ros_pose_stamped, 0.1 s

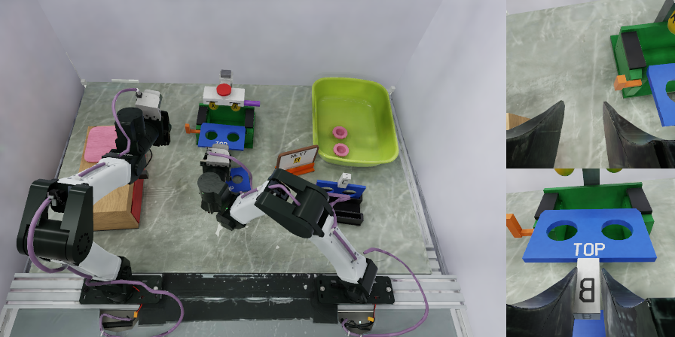R 378 65 92, 100 -7 0, -7 -100 -4, 22. L 438 234 149, 92 -18 -35, -19 -98 0, 41. Camera -178 0 946, 51 -3 -86, -1 -100 4
right_pose: {position: {x: 0.3775, y: 0.0654, z: 0.0921}, orientation: {x: 0.708, y: -0.036, z: 0.706, w: 0.010}}
right_gripper: {position: 0.0220}
left_pose: {position: {x: 0.4379, y: 0.2340, z: 0.1491}, orientation: {x: 0.818, y: -0.079, z: 0.568, w: 0.052}}
left_gripper: {position: 0.0406}

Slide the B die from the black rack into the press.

right_pose: {position: {x: 0.3757, y: 0.0641, z: 0.0746}, orientation: {x: 0.715, y: -0.022, z: 0.699, w: 0.024}}
right_gripper: {position: 0.0000}
left_pose: {position: {x: 0.4380, y: 0.2340, z: 0.1490}, orientation: {x: 0.818, y: -0.079, z: 0.568, w: 0.052}}
left_gripper: {position: 0.0404}
